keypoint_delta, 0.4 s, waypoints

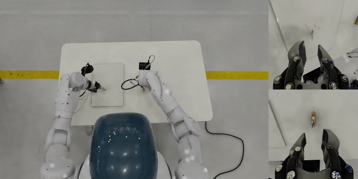R 90 1207 498, -1 97 25, 100 2 -3, 37. L -199 1226 487, 43 88 19, 90 -44 -1, 28. Camera 1306, 2 93 36, 100 -2 0

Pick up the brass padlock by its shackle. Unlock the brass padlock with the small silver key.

R493512513511505485501503480 L509520509499500492515495491
